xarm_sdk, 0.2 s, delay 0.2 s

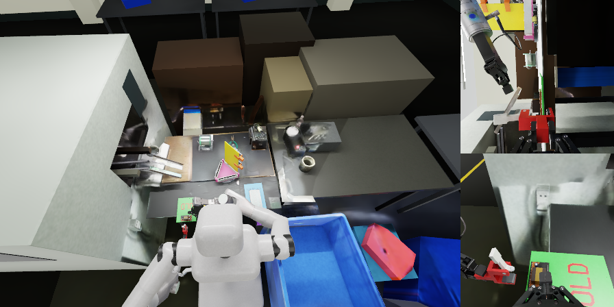R 266 215 80, -9 90 -42, 100 10 0, 0. L 140 253 8, 97 -26 0, 0 0 -100, 16. Camera -110 -30 1330, 53 -2 -85, -6 -100 -2
right.set_servo_cartesian([266.4, 215.4, 80.5, -179.6, -64.9, 95.1])
right.set_gripper_position(0)
left.set_servo_cartesian([139.8, 253.1, 7.9, -90.1, 0.1, -105.0])
left.set_gripper_position(193)

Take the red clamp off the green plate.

right.set_servo_cartesian([266.5, 215.5, 80.6, -179.7, -64.9, 95.1])
left.set_servo_cartesian([167.8, 313.4, 49.5, -89.3, 0.6, -104.6])
left.set_gripper_position(0)
